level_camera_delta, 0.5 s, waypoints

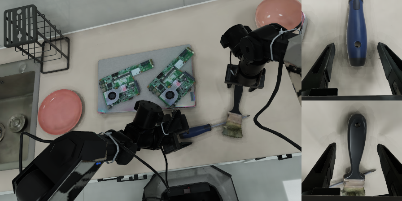R 155 685 273, 0 100 1, 97 0 -25, 52. L -23 686 136, 68 71 18, 26 0 -97, 59. Camera 720, -17 93 34, 98 18 0

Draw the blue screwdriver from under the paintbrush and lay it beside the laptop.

R500516502499500500501 L506514502500500500499
